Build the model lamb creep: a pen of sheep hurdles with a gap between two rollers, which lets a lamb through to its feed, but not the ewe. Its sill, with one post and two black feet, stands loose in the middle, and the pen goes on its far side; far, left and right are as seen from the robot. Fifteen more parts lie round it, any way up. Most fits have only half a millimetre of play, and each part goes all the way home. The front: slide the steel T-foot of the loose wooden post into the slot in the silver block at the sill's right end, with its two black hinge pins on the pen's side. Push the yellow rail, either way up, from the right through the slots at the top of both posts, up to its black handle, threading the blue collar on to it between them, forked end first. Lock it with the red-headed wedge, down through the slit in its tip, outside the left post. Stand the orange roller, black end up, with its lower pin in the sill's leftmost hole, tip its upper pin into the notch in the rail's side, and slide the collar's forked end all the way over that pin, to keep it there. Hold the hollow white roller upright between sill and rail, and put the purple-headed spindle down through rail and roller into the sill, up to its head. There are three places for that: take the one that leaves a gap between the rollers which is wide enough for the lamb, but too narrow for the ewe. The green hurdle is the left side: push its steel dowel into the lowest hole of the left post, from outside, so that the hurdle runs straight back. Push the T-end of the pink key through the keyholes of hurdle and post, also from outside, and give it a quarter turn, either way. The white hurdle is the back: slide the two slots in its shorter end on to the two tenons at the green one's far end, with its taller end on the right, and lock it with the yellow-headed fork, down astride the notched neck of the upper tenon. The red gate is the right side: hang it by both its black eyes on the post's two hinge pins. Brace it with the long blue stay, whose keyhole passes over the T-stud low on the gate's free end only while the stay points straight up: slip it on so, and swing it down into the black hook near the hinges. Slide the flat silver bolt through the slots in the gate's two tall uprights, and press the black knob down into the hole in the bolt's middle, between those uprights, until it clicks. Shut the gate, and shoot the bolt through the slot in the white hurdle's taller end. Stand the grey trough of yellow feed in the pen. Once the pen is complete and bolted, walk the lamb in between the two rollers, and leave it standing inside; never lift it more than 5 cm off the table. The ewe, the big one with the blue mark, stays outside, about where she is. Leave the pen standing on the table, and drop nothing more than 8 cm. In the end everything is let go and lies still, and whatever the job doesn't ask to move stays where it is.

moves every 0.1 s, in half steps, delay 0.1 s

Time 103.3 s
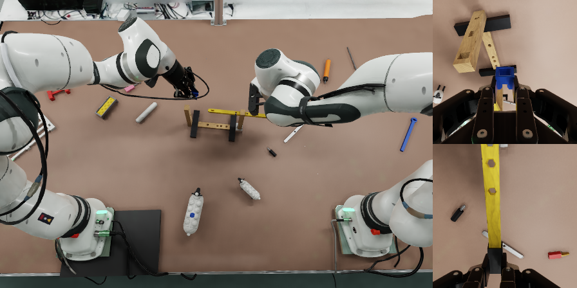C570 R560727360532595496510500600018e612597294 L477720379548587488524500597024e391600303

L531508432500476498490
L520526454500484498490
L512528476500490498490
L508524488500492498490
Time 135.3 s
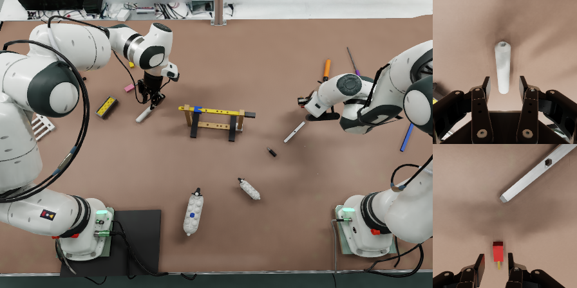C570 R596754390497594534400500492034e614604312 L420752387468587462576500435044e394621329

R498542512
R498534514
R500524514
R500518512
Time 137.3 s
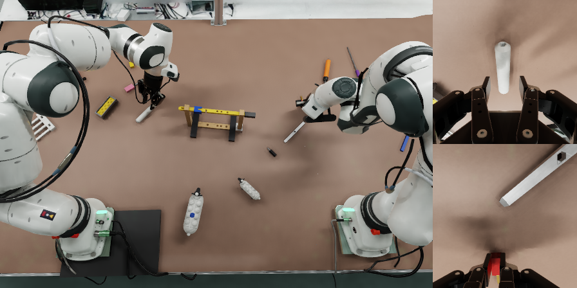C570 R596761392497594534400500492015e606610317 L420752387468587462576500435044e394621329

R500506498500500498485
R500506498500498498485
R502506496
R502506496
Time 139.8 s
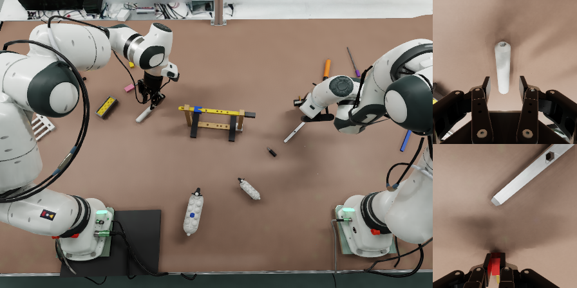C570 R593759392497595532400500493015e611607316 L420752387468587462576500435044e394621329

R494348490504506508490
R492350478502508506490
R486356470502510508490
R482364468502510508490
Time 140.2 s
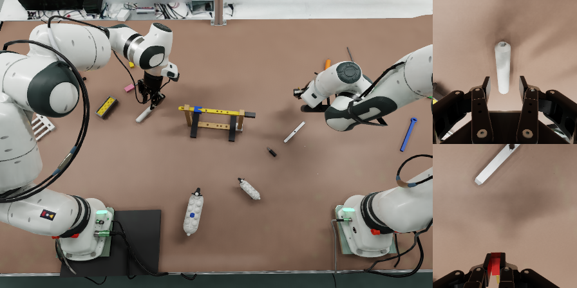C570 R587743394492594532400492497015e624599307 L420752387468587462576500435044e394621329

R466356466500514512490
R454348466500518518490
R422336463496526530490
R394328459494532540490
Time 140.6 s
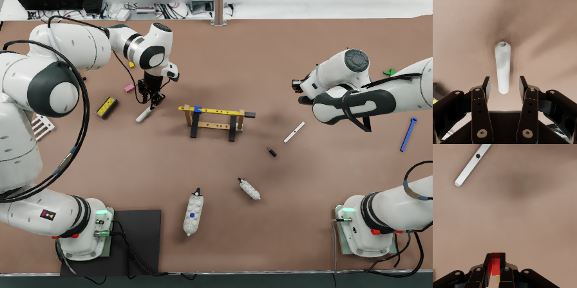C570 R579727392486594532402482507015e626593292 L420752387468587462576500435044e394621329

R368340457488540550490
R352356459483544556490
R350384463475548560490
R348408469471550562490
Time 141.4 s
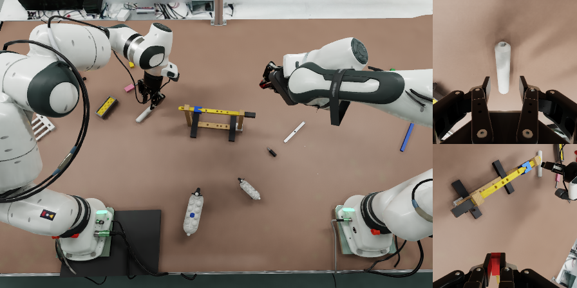C570 R535700379447581526441443557015e625591281 L420752387468587462576500435044e394621329

R340464494455538560490
R338466498453536560490
R330468498451532560490
R324466496449528562490
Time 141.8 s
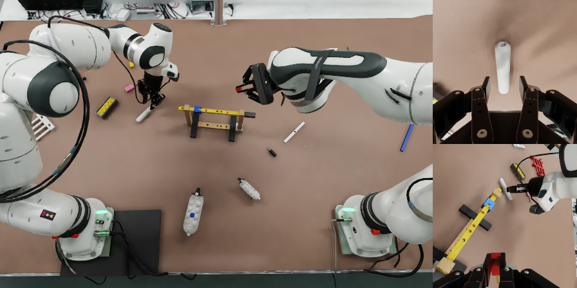C570 R513700375430569521474449582015e617594288 L420752387468587462576500435044e394621329

R320470496447524560490
R318472496447522558490
R328476498452518552490
R338480498456514546490
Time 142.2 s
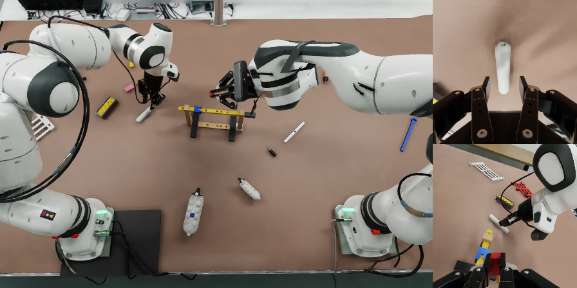C570 R489702371416553514499472596015e607600297 L420752387468587462576500435044e394621329

R362480503464510540490
R380478505470508534490
R406478509476506528490
R426476511482504524490
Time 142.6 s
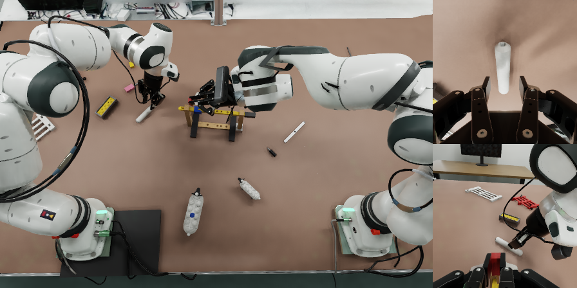C570 R471708368410542510507492599015e597608305 L420752387468587462576500435044e394621329

R448472512488502518490
R464478510494500514490
R476482506496500510490
R482488504498500508490
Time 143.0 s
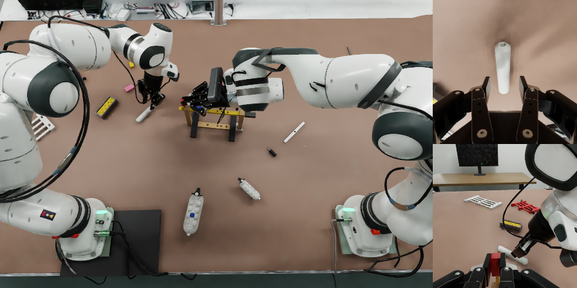C570 R465710369407537510510499599015e593612308 L420752387468587462576500435044e394621329

R486492504500498508490
R488496502500498506490
R490496502502496504490
R490496502502496504490
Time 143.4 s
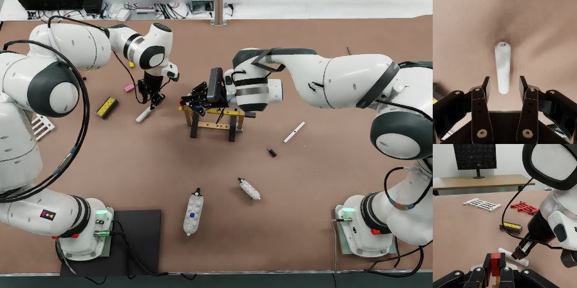C570 R464710369407535510511501599015e593612309 L420752387468587462576500435044e394621329

R492496502502496504490
R492496502504496504490
R492496502504496504490
R492496502504496504490
R492496502504496504490
R492496502
R492496502
R492496502
R492496502
R492496502
R492496502
R496498502502496510490
R498500504500498518490
R498500504500498516490
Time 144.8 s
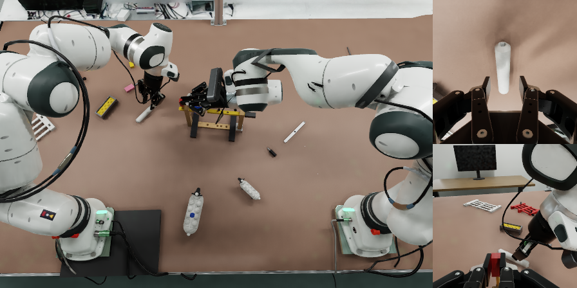C570 R464711369406534510511502599015e593613309 L420752387468587462576500435044e394621329

R502486510502498516490
R506482510504498508490
R508484506506498506490e502492492
R506484506506498504490e500492488
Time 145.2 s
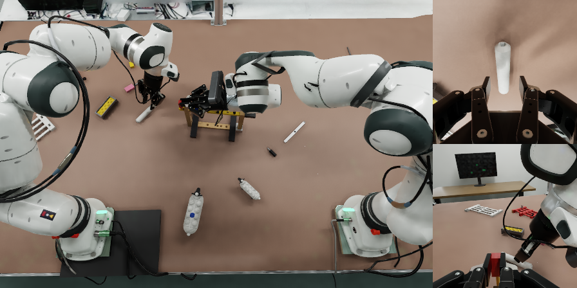C570 R463712369405529509511504599015e592615311 L420752387468587462576500435044e394621329

R506486506506498504490
R506486506506498502490
R508488504
R508488504
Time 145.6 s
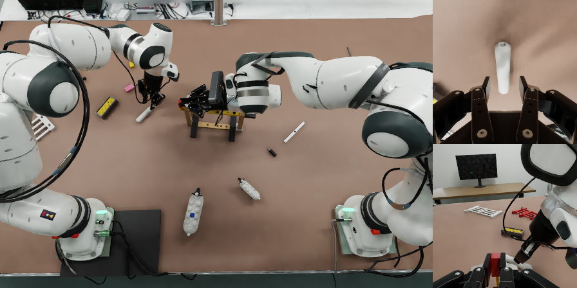C570 R463712369404528509511503599015e591615310 L420752387468587462576500435044e394621329

R508490504
R508490504
R508492504e496494486
R508492504e496494486
R508492504
R510492504
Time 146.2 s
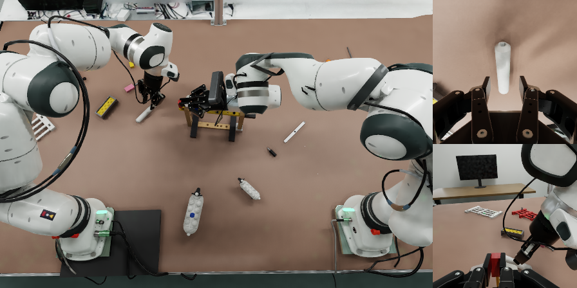C570 R462712369404527510511503599015e590615309 L420752387468587462576500435044e394621329

R510492504
R510492504
R510492504
R510492504
R510492504
R510492504
R510492504
R510492504
R510492504
R510492504
R510488504
R508484502
R510484504
R510484504
R512484506
R512484506
R514484508502500502490
R514482508e502488484
R516482508e502488484
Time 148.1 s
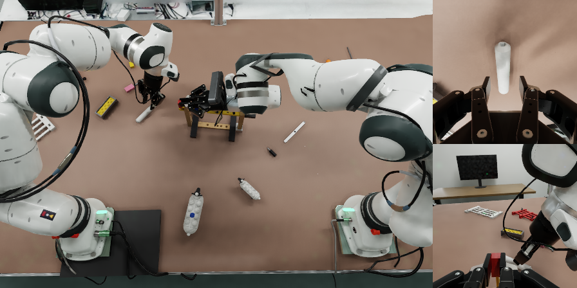C570 R462712369404527510511502599015e590615308 L420752387468587462576500435044e394621329

R516482510
R518482510
R518482508
R518482508
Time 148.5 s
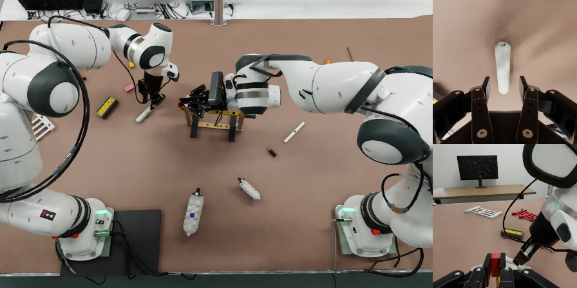C570 R462712369404527510510501599015e589615307 L420752387468587462576500435044e394621329

R518482508
R518482508
R518482508
R518482508
R518482508
R518482508
R518482508
R518482508
R518482508
R518482508
R518482508
R518482508
R518476508
R518472508
R518470508
R518468508
R518466508
R518464508
R518464508
R518464508
R518464508
R518464508
R516464506
R508464498
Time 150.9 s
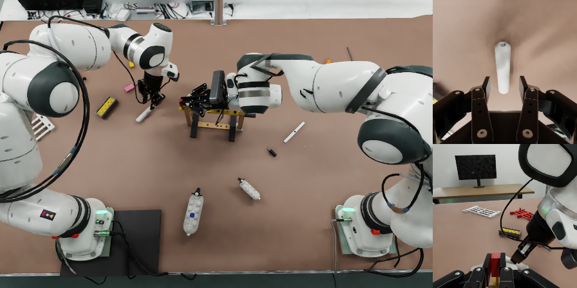C570 R464712371404527511512502599015e589614307 L420752387468587462576500435044e394621329

R502468494
R498478492
R496490494
R496500496
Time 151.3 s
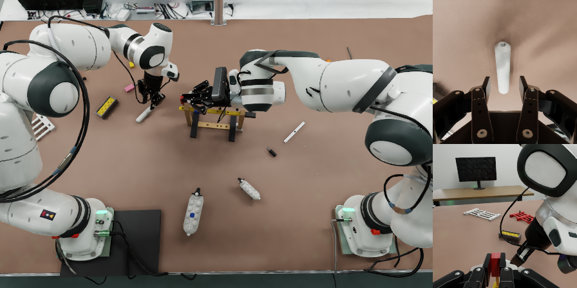C570 R465707371404527510511501599015e591612306 L420752387468587462576500435044e394621329

R494506498
R494506498
R492504500
R492504500
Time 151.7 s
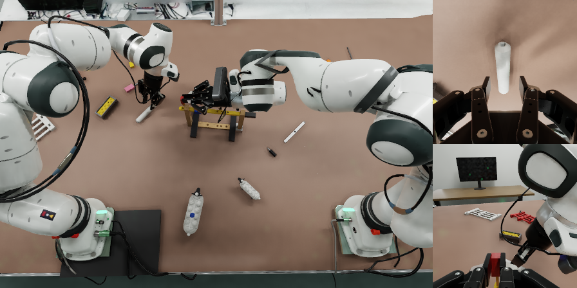C570 R465707370404527510511501599015e591611305 L420752387468587462576500435044e394621329

R494504502
R494504504
R496504504
R496504504
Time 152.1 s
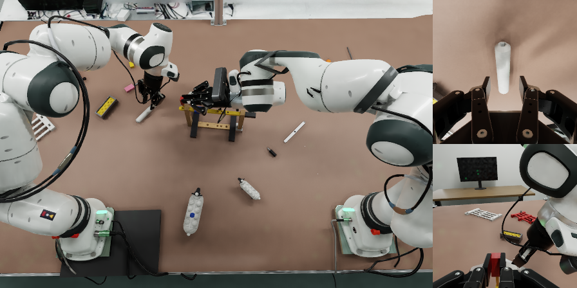C570 R465708370404527510511501599015e591612305 L420752387468587462576500435044e394621329

R496502506
R494500506
R494498506
R496496504
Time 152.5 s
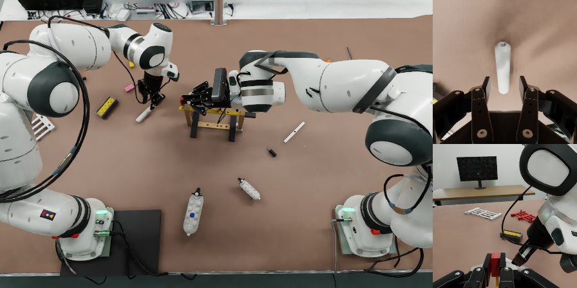C570 R465708370404527510511502599015e591612306 L420752387468587462576500435044e394621329

R498498502
hold
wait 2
R500502500502498502490
R500504500
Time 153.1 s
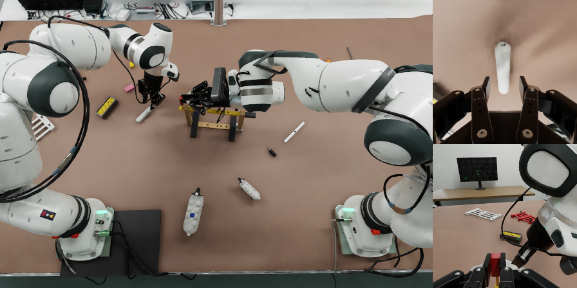C570 R464708370404526510510501599015e591612306 L420752387468587462576500435044e394621329

R500508500
R500510500
R500510500
R498508500
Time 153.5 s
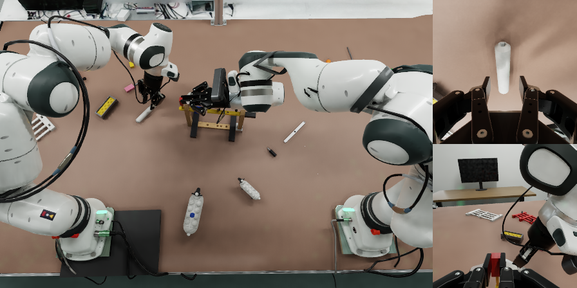C570 R464709370404526509510502599015e590613306 L420752387468587462576500435044e394621329

R498504502
R500504502e490502490
Re490502488
R500504502
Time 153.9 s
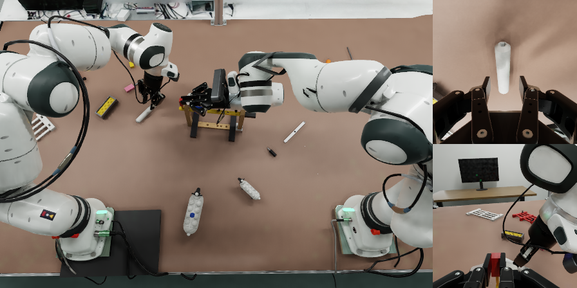C570 R464710370404526509509502600015e590613307 L420752387468587462576500435044e394621329

hold
hold
R500502500
hold
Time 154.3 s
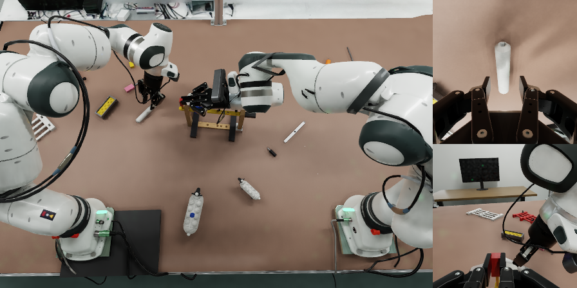C570 R464710370404526508509502600015e589614306 L420752387468587462576500435044e394621329

R500502500
R500504500
hold
R500504502e490502488
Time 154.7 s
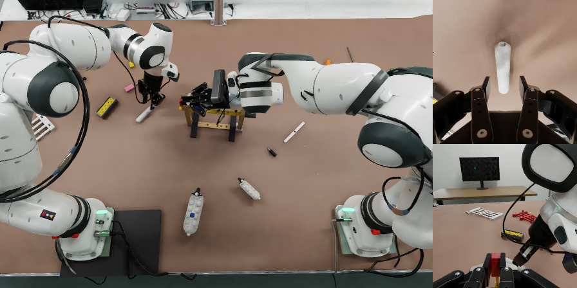C570 R464711370404526508509501600015e588614305 L420752387468587462576500435044e394621329

R502504502e490502488
R502504502
hold
hold
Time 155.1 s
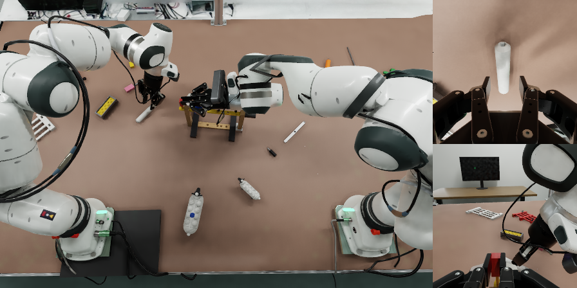C570 R464711370404526508509499600015e587614304 L420752387468587462576500435044e394621329

hold
R504498502
hold
hold
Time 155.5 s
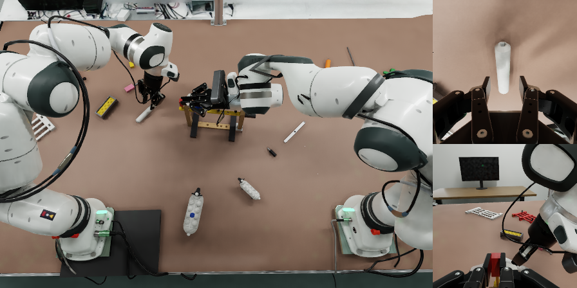C570 R464711370404526509509500600015e587614304 L420752387468587462576500435044e394621329

hold
hold
hold
hold
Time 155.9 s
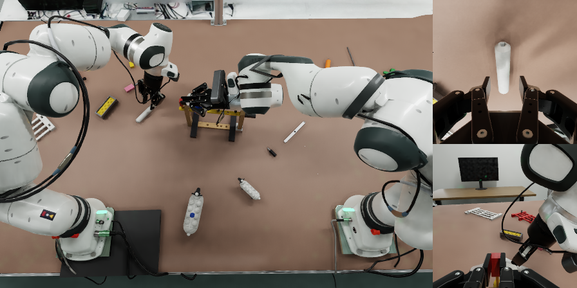C570 R464711370404526509510500600015e587614304 L420752387468587462576500435044e394621329

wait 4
R502498500
hold
R502500500
hold
hold
R500500502
R500502502
hold
Re490502490
R500504502e490502490
R500506500
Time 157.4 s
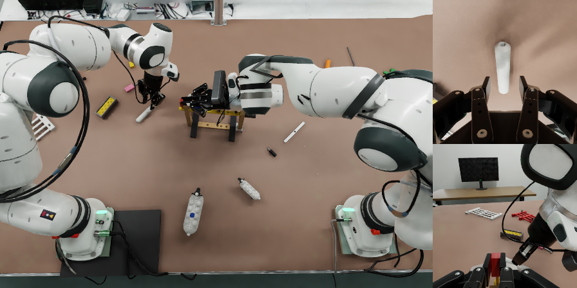C570 R464712370404525509510501600015e587614304 L420752387468587462576500435044e394621329

R498508496
R496510496
R496510498
R496512500
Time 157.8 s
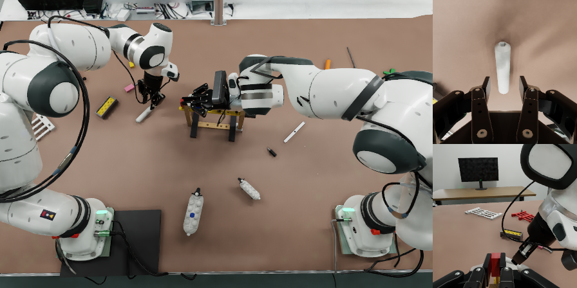C570 R464712370404525509510501600015e586614303 L420752387468587462576500435044e394621329

R496514500
R496514500
R496512502e486508492
R496512502e486508492
R496510500
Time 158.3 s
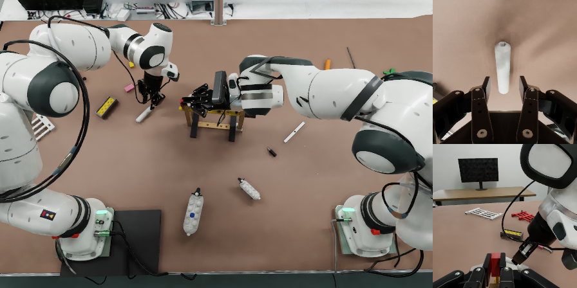C570 R464712370404525509510501600015e586614303 L420752387468587462576500435044e394621329

R496510500
R498508500
R498506502
R498506502
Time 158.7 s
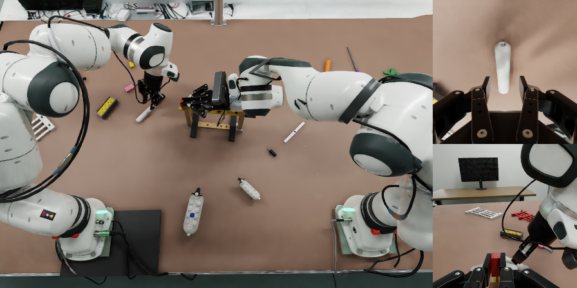C570 R464713370404525509510501600015e585615302 L420752387468587462576500435044e394621329

R498506502
R498506502
R498504502
hold
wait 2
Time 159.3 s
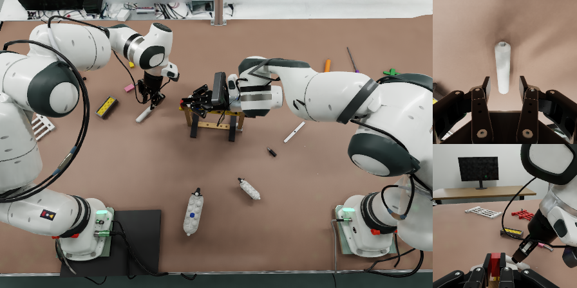C570 R464714370404526509510501600015e584615302 L420752387468587462576500435044e394621329

R498496500
R498494500
R498494500
R500500500
R500504500
R500510500
R500514500502502500490
R500516500
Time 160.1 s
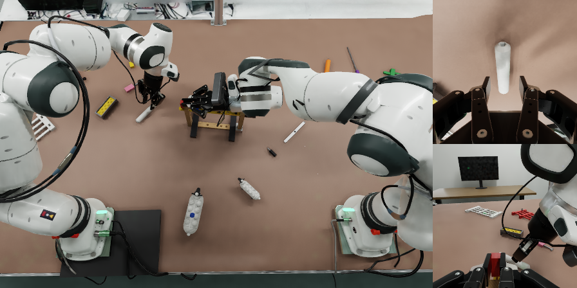C570 R464715370404526509510501600015e584616302 L420752387468587462576500435044e394621329

R500516500
R500516500
R500514500e486508492
R500512500e486508490
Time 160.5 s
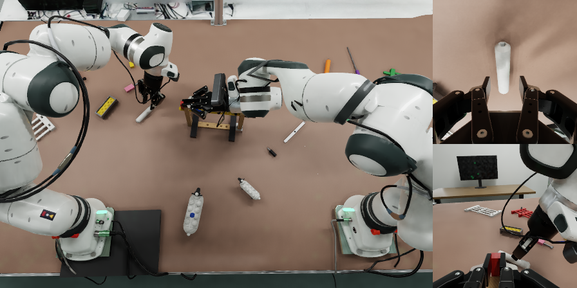C570 R464716370404526509510502599015e583616302 L420752387468587462576500435044e394621329

R500510498
R502506498
R502504500
hold
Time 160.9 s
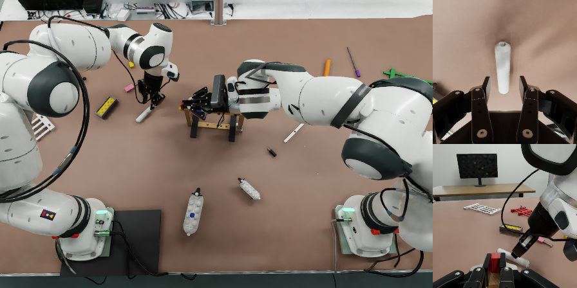C570 R464718370404527510510500599015e582617301 L420752387468587462576500435044e394621329

hold
hold
hold
hold
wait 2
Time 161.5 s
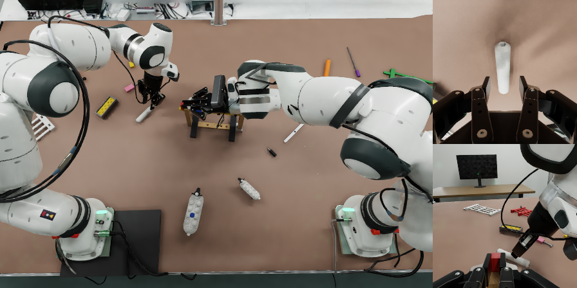C570 R464718370404526510511501599015e582617301 L420752387468587462576500435044e394621329

hold
hold
R502498498502500502514
R502498498500500500512
